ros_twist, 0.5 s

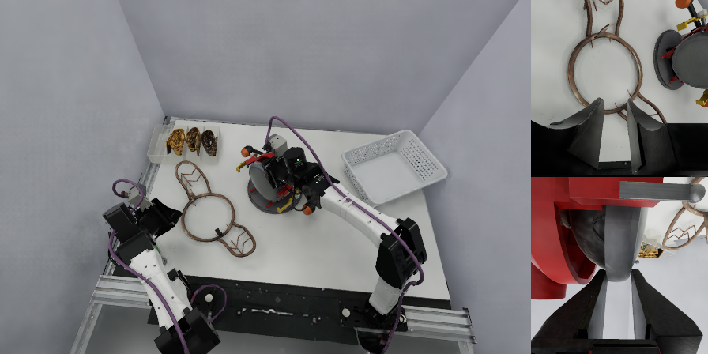R 382 62 209, 61 61 -51, -73 68 -6, 25. L 216 353 168, 85 -11 -52, 26 -77 58, 27. Camera -130 46 985, 53 3 -84, 9 -100 2

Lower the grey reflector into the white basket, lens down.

right_twist: {linear: {x: -0.028, y: 0.024, z: -0.003}, angular: {x: -0.16, y: -0.16, z: -0.01}}
right_gripper: {position: 0.000}
left_twist: {linear: {x: 0.000, y: 0.000, z: -0.001}, angular: {x: 0.00, y: 0.00, z: 0.00}}
left_gripper: {position: 0.028}
